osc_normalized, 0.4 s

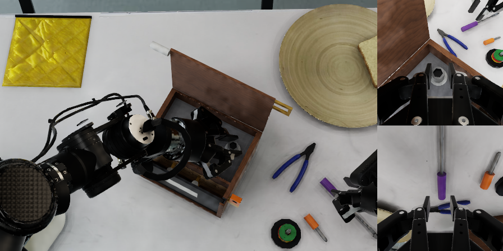R 351 -313 57, 35 27 -90, -63 77 -1, 35. L 423 -90 134, 12 -70 -71, -99 -16 0, 29. Camera 101 5 1175, 33 -1 -94, -3 -100 0

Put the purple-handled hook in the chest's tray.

[0.000, 0.000, 0.000, 0.000, 0.000, 0.000, 0.18, -0.001, 0.025, 0.121, 0.000, 0.000, 0.000, 0.35]
